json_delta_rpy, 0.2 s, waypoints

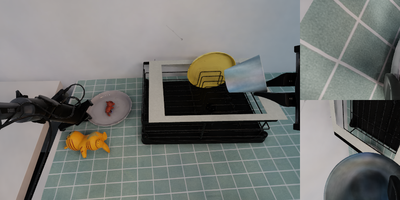R 283 -188 305, 63 47 -62, -71 1 -71, 9. L 439 300 21, 48 -21 -85, 46 -77 45, 3. Camera 19 34 577, 67 3 -74, 0 -100 -4

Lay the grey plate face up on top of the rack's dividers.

{"right": {"rotation": {"roll": 0.0, "pitch": 0.0, "yaw": 0.1}, "grip": 0.02}, "left": {"position": {"x": 0.0, "y": -0.3, "z": 7.8}, "rotation": {"roll": -0.2, "pitch": -0.1, "yaw": 0.0}, "grip": 0.00}}
